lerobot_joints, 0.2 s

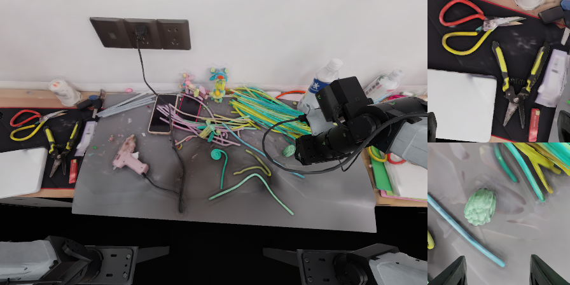R joints 16 82 55 -51 2 5, 270 -239 87, 21 3 -98, 18 -98 1, 49. L joints 46 95 89 -60 13 25, 295 565 197, 43 13 -89, 31 -95 2, 94. Camera 59 4 557, 46 1 -89, 2 -100 -1
{"right_j1.pos": 15.8, "right_j2.pos": 81.6, "right_j3.pos": 54.9, "right_j4.pos": -51.0, "right_j5.pos": 1.6, "right_j6.pos": 5.0, "right_grip.pos": 50, "left_j1.pos": 46.2, "left_j2.pos": 95.2, "left_j3.pos": 89.1, "left_j4.pos": -60.5, "left_j5.pos": 13.0, "left_j6.pos": 25.4, "left_grip.pos": 95}

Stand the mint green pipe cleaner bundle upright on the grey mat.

{"right_j1.pos": 11.2, "right_j2.pos": 71.0, "right_j3.pos": 60.6, "right_j4.pos": -60.0, "right_j5.pos": 0.2, "right_j6.pos": -0.4, "right_grip.pos": 51, "left_j1.pos": 46.2, "left_j2.pos": 95.2, "left_j3.pos": 89.1, "left_j4.pos": -60.5, "left_j5.pos": 13.0, "left_j6.pos": 25.4, "left_grip.pos": 97}
